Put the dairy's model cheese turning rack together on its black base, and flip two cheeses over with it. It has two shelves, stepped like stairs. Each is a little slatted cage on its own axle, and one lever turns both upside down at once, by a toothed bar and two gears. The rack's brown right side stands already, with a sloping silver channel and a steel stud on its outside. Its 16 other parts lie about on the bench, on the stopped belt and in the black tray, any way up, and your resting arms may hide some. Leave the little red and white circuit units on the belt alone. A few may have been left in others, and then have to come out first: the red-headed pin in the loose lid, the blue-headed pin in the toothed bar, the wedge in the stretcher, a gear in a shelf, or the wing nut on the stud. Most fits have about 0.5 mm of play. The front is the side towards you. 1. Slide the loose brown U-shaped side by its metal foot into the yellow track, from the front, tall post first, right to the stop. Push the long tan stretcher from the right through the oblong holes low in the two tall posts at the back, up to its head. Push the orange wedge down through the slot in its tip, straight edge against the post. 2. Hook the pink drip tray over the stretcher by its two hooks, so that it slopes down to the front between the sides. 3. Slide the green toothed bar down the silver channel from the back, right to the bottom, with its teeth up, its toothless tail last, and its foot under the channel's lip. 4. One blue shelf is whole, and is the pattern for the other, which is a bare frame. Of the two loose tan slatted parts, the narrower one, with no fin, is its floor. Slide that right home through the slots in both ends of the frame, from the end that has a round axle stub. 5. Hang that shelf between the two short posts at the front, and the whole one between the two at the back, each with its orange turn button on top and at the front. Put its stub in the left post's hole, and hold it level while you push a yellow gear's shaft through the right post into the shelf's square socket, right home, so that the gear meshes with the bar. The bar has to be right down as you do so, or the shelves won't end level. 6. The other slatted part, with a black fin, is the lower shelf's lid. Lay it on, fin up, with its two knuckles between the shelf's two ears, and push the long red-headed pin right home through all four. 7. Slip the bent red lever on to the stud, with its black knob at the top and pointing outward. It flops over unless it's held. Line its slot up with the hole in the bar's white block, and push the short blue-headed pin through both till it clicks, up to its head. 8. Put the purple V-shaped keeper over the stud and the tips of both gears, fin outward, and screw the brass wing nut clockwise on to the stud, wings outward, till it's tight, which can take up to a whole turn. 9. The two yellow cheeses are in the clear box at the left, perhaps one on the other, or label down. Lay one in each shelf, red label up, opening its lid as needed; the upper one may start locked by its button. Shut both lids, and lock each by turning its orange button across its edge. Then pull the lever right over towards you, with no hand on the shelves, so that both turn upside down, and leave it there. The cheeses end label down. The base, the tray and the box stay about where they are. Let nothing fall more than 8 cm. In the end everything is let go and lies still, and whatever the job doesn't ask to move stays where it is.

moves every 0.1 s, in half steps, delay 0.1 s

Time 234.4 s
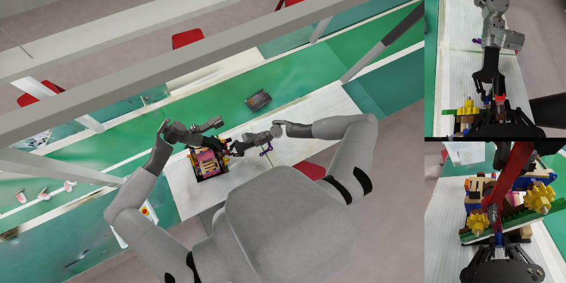C573 R520736304413539469467500594014e631653307 L517709307577563497531459414014e430661239

R494500498
hold
hold
hold
R498500499500500500514 L500500500500500500514
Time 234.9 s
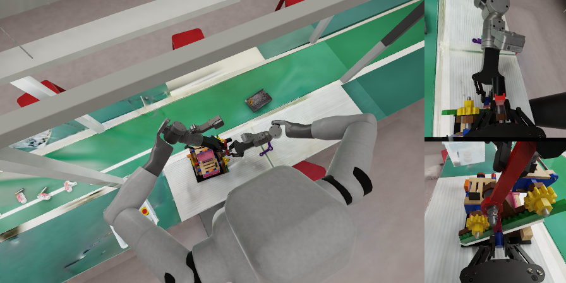C573 R520736304413539469467500594014e630653308 L517709307577563497531459414014e430661239

R498500499500500500507 L500500500500500500507
hold
hold
hold
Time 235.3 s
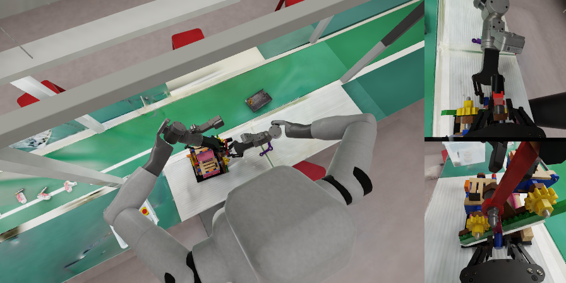C573 R519736303413539469467500594021e630653308 L517709307578563497530459414022e430661238

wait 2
R520490509 L483488501
R539482515 L466474500
R552486521513492498500 L450466486505500504536
R554492521527484494500 L442464471508502507536
